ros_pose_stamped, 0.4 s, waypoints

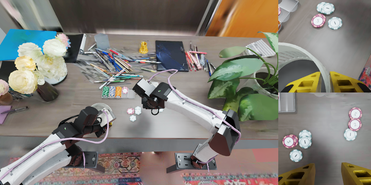R 254 -66 166, 40 0 -92, 2 -100 1, 30. L 168 151 103, 45 -51 -73, -82 -57 -11, 10. Camera -107 8 869, 52 -2 -86, 1 -100 2
right_pose: {position: {x: 0.2540, y: -0.0660, z: 0.1655}, orientation: {x: 0.979, y: 0.011, z: 0.202, w: 0.003}}
right_gripper: {position: 0.0305}
left_pose: {position: {x: 0.1680, y: 0.1512, z: 0.1028}, orientation: {x: 0.815, y: -0.449, z: 0.345, w: 0.123}}
left_gripper: {position: 0.0101}

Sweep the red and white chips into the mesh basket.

right_pose: {position: {x: 0.2540, y: -0.0660, z: 0.1655}, orientation: {x: 0.980, y: 0.012, z: 0.201, w: 0.002}}
right_gripper: {position: 0.0298}
left_pose: {position: {x: 0.1727, y: 0.1541, z: 0.1119}, orientation: {x: 0.818, y: -0.442, z: 0.351, w: 0.109}}
left_gripper: {position: 0.0048}
